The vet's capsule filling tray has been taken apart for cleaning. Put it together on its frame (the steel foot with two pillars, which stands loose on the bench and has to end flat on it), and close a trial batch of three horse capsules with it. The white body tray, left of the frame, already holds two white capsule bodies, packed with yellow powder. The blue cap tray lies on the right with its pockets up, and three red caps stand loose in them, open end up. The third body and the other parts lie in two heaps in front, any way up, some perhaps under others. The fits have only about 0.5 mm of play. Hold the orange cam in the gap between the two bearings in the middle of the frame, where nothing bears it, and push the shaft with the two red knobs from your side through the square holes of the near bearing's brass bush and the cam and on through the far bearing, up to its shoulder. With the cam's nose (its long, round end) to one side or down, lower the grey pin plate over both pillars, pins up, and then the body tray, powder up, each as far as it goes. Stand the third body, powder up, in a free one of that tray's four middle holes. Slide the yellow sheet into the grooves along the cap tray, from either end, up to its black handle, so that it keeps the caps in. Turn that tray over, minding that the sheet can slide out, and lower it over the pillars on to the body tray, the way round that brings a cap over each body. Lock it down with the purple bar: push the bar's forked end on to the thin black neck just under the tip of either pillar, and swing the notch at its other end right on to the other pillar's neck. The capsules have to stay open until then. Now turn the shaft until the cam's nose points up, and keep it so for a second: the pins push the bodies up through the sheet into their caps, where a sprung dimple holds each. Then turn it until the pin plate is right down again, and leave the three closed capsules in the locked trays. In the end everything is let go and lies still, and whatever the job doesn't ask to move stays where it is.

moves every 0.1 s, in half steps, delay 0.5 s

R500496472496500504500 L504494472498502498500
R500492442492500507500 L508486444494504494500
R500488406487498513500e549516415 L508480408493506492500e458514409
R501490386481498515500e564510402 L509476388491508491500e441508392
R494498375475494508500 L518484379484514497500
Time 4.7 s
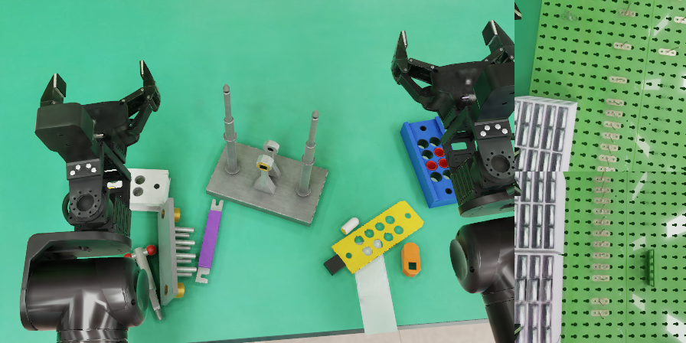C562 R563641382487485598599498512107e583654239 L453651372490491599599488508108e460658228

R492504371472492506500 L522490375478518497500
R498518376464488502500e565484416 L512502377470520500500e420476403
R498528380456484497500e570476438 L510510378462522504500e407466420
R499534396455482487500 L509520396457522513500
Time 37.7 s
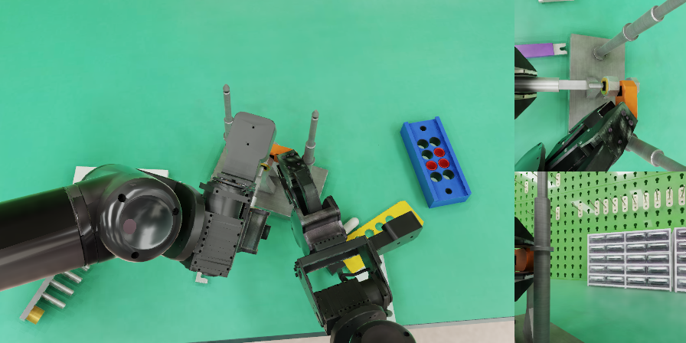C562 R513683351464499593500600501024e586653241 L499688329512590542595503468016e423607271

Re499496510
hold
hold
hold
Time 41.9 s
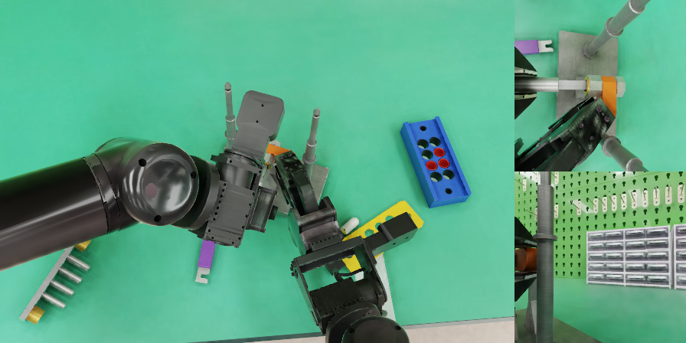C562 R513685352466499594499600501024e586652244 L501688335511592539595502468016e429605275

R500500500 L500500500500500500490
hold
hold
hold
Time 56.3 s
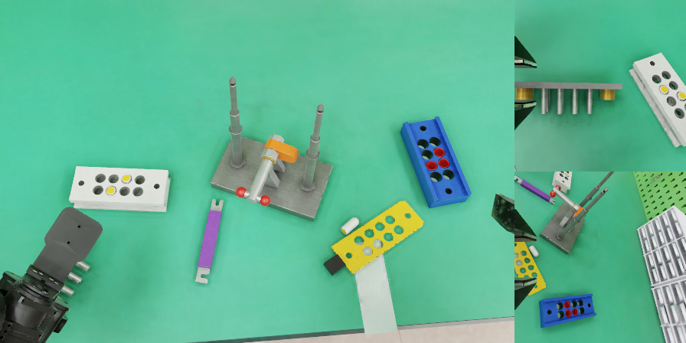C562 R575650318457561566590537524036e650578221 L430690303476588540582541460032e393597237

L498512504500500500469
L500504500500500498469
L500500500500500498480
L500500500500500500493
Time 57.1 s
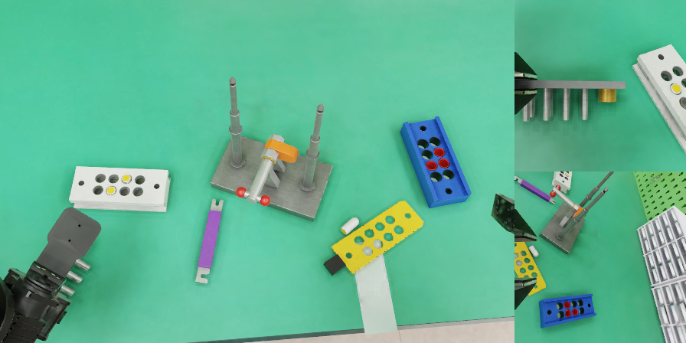C562 R575650318457561566590537524036e650578221 L428699306476588540583540461009e394600240

L500450504
L501432510
L501452512
L499476514
L498492506
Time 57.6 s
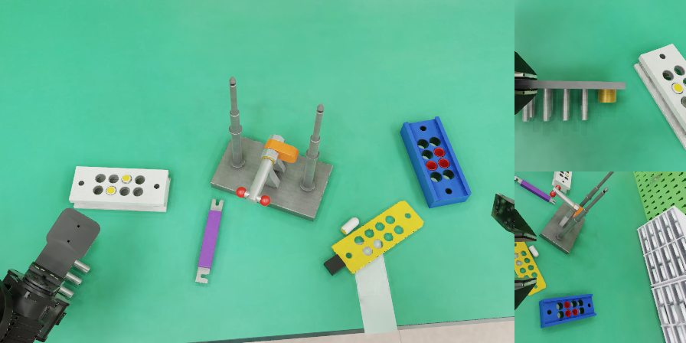C562 R575650318457561566590537524036e650578221 L428696305476589538583539460009e394598239

L500494506
L502494506
L502494506
L502494506
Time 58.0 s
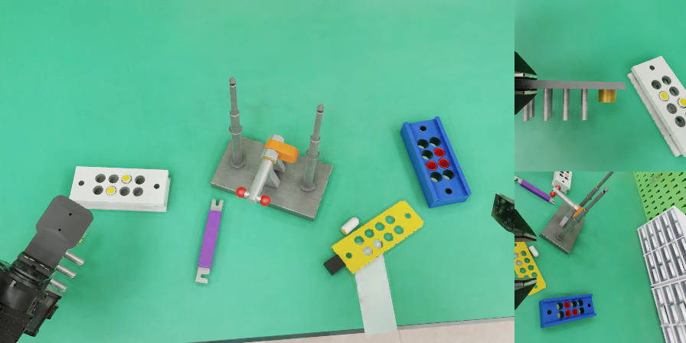C562 R575650318457561566590537524036e650578221 L428690306476589539583540460009e393596238

L500496504
hold
hold
hold
L519478509505492488493
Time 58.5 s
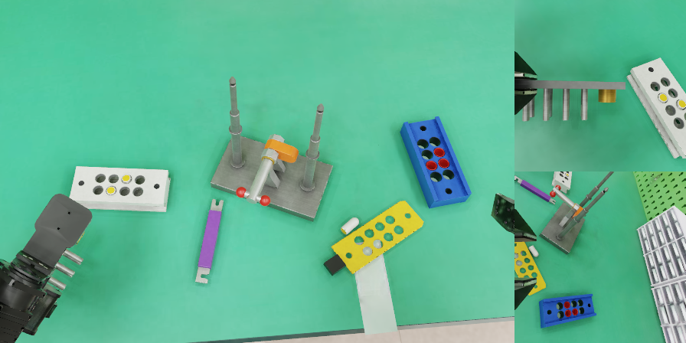C562 R575650318457561566590537524036e650578221 L428689306476589540583540460009e393596238

L539454520510486477493
L558426536516480463493
L572414541521476453493
L575412543523476451493
L576416539521476451493
L574424537519474451493
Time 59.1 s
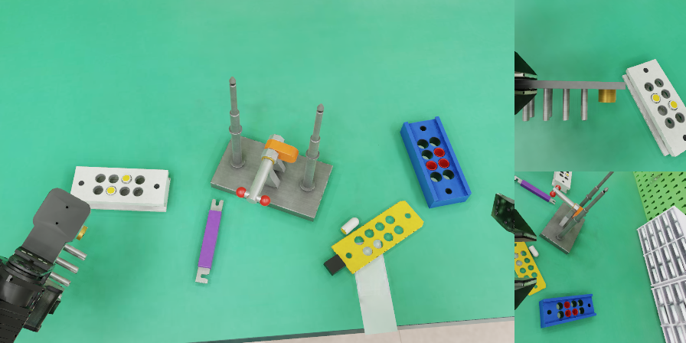C562 R575650318457561566590537524036e650578221 L432685308482589541588534466009e392595236

L574432537519474451493
L576444533519476451493
L578450531519476451493
L580460529517476451493
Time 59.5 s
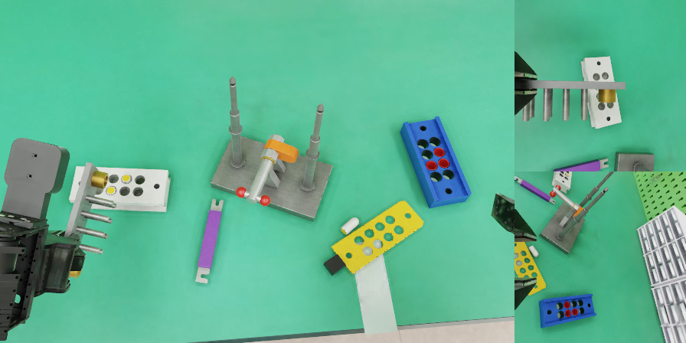C562 R575650318457561566590537524036e650578221 L450665318507583555599500488009e390592231

L584464529517478451493
L584472527517478451493
L584476527517478449493e535572544
L587482526517478449493e547590549
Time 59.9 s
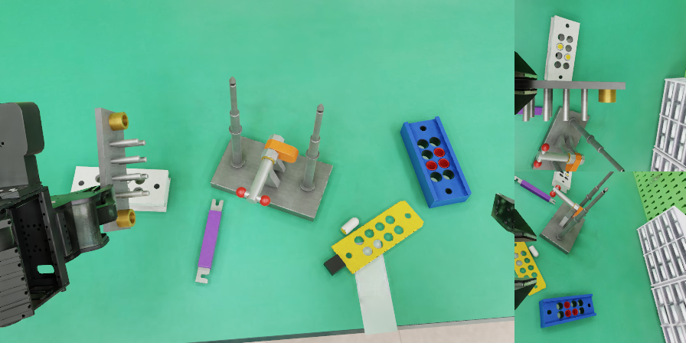C562 R575650318457561566590537524036e650578221 L463653325520570568595469503009e390594232

L584486527517476449493
L584496529515476449493
L586500532517478449493
L584506531517476449493
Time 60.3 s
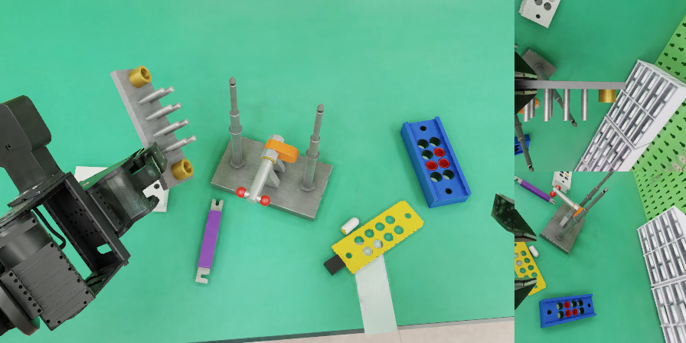C562 R575650318457561566590537524036e650578221 L480643334529547584573433512009e397605240

L584512531517476451493
L584518531517476451493
L582518533517476449493e657598486
L563532524510482463493e626576472
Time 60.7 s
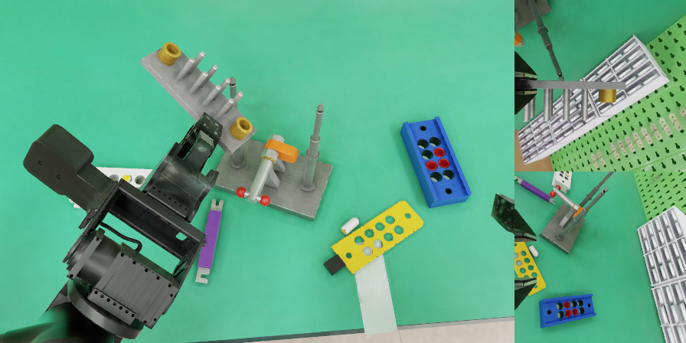C562 R575650318457561566590537524036e650578221 L494640341527526593546412512009e411622249

L537546514506486474493
L514540507503492488493
L506530498
L500512498
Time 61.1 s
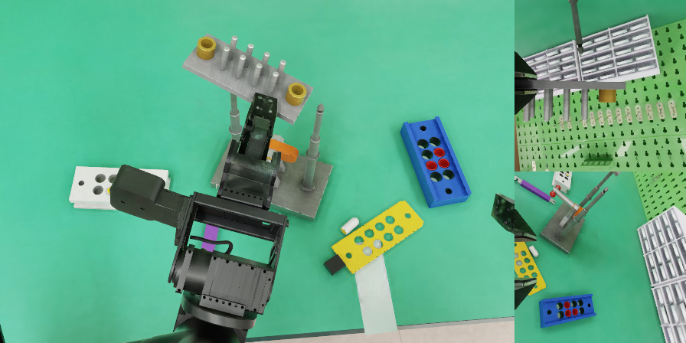C562 R575650318457561566590537524036e650578221 L511640348516503599510401502009e435640253

L502506498
hold
hold
hold
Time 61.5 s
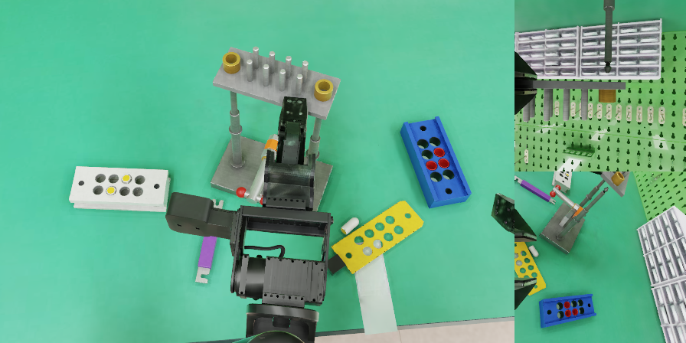C562 R575650318457561566590537524036e650578221 L515647350510500600499400500009e449648249

L502514498498500502493
L504524496
L504552496
L504574496
L498580498
L498568498
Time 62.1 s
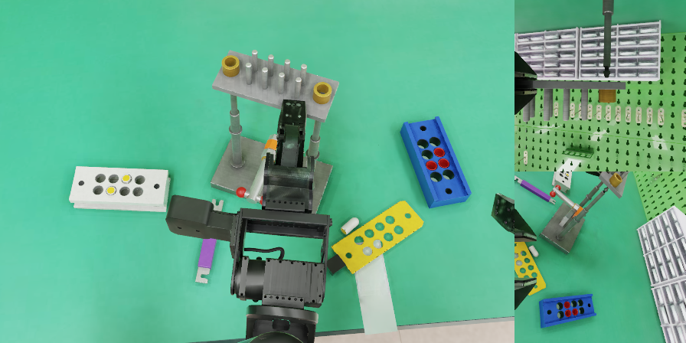C562 R575650318457561566590537524036e650578221 L515648350509500600499400500009e450649248

L498546498
L498534498
L500516500
L500506500
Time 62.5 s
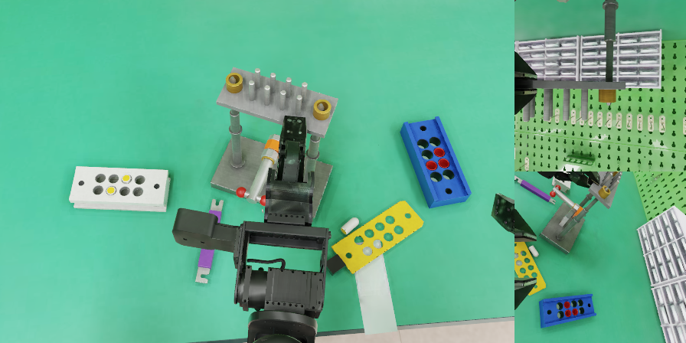C562 R575650318457561566590537524036e650578221 L516660350510500600500400501009e452651245

hold
hold
L502506498
L500512498
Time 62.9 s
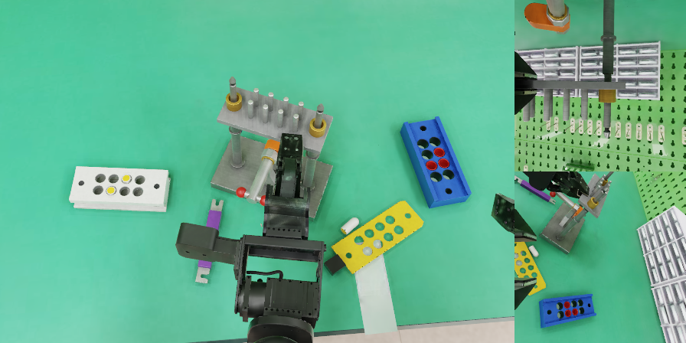C562 R575650318457561566590537524036e650578221 L516667350509501600500400501009e453652242

L500516496
L498516496
L500516500
L502522502
L500524500
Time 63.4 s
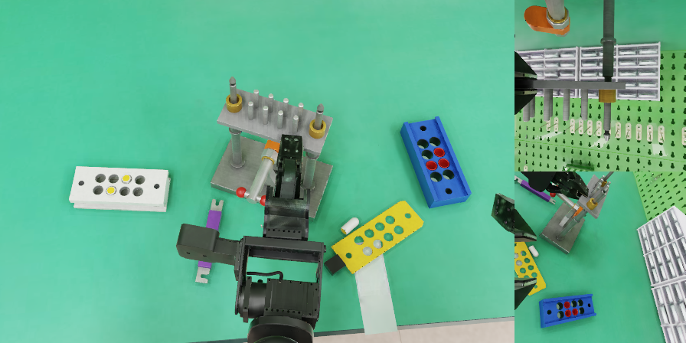C562 R575650318457561566590537524036e650578221 L516668349510501600500400501009e454653242

L500522498
L500520498
L502522498e502496506
L502520498e499496508
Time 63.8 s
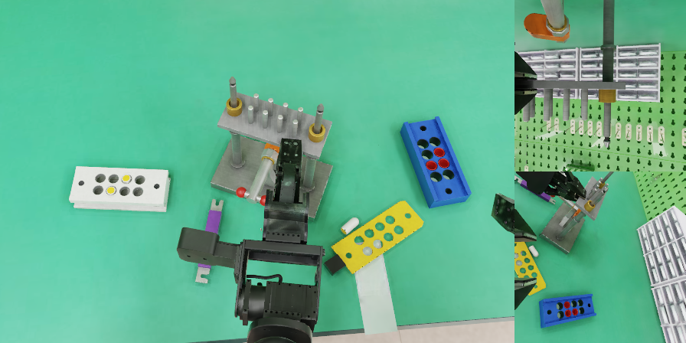C562 R575650318457561566590537524036e650578221 L516670350509500600499400500009e454653241

L502518500
L502512500
L502512498
L502516498
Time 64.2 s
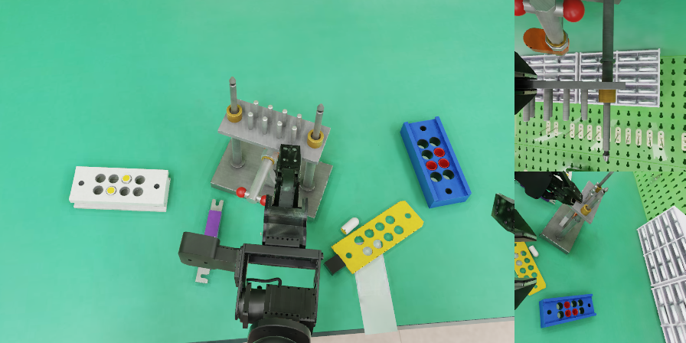C562 R575650318457561566590537524036e650578221 L516674350509500600499400501009e455653241

L500514498
L500510498
L502510500
L502510500
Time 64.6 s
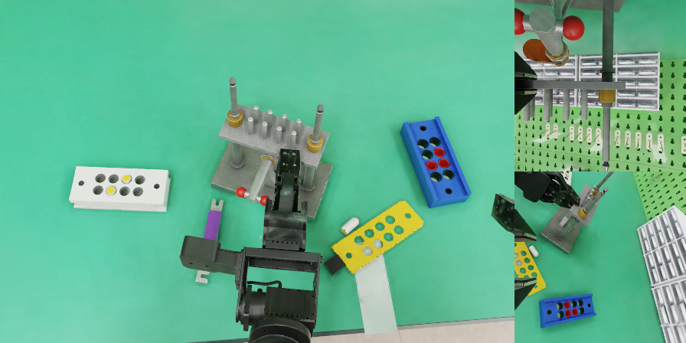C562 R575650318457561566590537524036e650578221 L516677350509500600500400500009e456653241

L500504498e497496508
Le496496508
hold
hold
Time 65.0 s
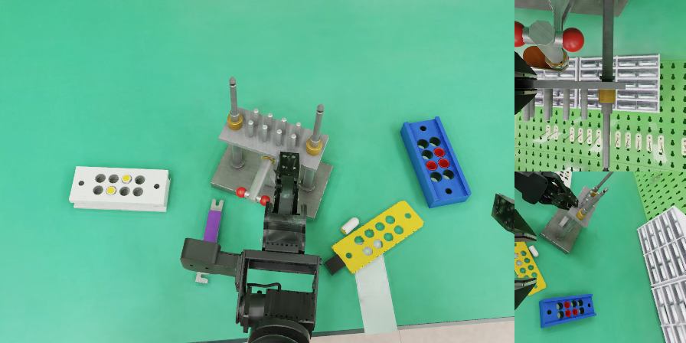C562 R575650318457561566590537524036e650578221 L516679350509501600500400501009e456653241

hold
R503530510508502495508 L500502500500500500515
R507560520515504491508 L500504502500500500515
R507604522517506489517 L500504502500500500512
